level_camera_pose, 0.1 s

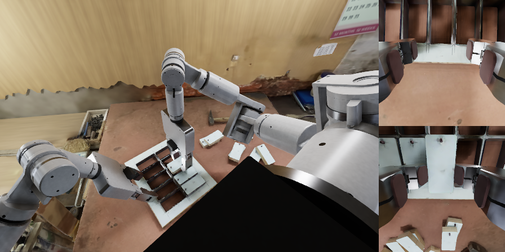R -42 722 444, 1 100 0, -58 0 81, 51. L -182 735 335, 33 91 26, 61 0 -79, 102. Base. Head -41 47. Camera 774, 0 73 68, 100 0 0
R489680361501600500442500581051 L454684334533591526561500421102 B500500500 E500500

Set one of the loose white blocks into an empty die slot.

R489681361501600500442500581050 E501500
